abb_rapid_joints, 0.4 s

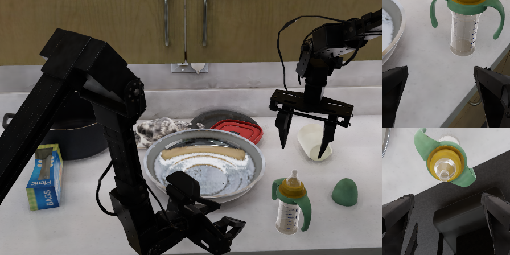R joints 10 18 11 0 57 36, 417 -221 216, 6 1 -100, -45 -89 -3, 65. L joints -43 49 33 8 -68 2, 352 -70 99, 61 -74 -26, -77 -63 -2, 65. Camera -293 24 670, 87 -3 -49, -3 -100 0
T_ROB_R: MoveAbsJ [9.7,17.9,11.0,-0.2,56.8,36.0], vmax, fine, tool0;
T_ROB_R: g_MoveTo 65.0;
T_ROB_L: MoveAbsJ [-42.6,48.7,32.8,8.2,-68.3,1.5], vmax, fine, tool0;
T_ROB_L: g_MoveTo 65.0;

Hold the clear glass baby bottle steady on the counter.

T_ROB_R: MoveAbsJ [10.5,20.9,5.8,-0.2,61.2,38.1], vmax, fine, tool0;
T_ROB_L: MoveAbsJ [-43.5,49.7,29.0,10.2,-66.4,0.1], vmax, fine, tool0;
